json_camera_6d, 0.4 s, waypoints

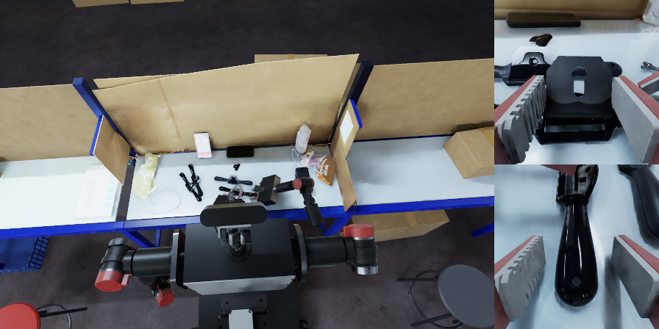R 30 153 1417, -67 23 70, 22 -85 49, 44. L -51 136 1406, 33 -61 72, 94 20 -26, 43. Camera 1321, -2 -50 -86
{"right": {"position": [0.030, 0.153, 1.417], "rotation": [-0.707, -0.483, -0.516, 0.222, -0.845, 0.486], "gripper": 0.044}, "left": {"position": [-0.051, 0.136, 1.406], "rotation": [-0.010, -0.768, -0.641, 0.944, 0.204, -0.259], "gripper": 0.043}}

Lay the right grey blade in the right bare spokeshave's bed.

{"right": {"position": [0.029, 0.154, 1.417], "rotation": [-0.709, -0.479, -0.518, 0.225, -0.849, 0.479], "gripper": 0.000}, "left": {"position": [-0.051, 0.136, 1.406], "rotation": [-0.009, -0.768, -0.641, 0.944, 0.204, -0.259], "gripper": 0.038}}
